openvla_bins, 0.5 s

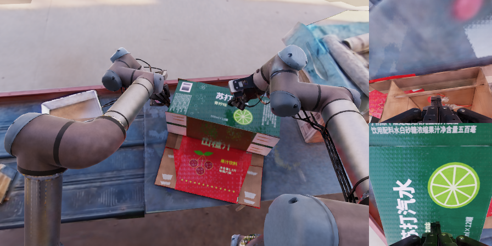R 182 -77 921, -40 34 85, -28 84 -47, 0. L -65 -78 1086, 66 64 41, 48 -77 43, 1. Camera 995, 0 -48 -87

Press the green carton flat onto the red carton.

125 129 134 128 128 128 1 128 128 128 128 128 128 0
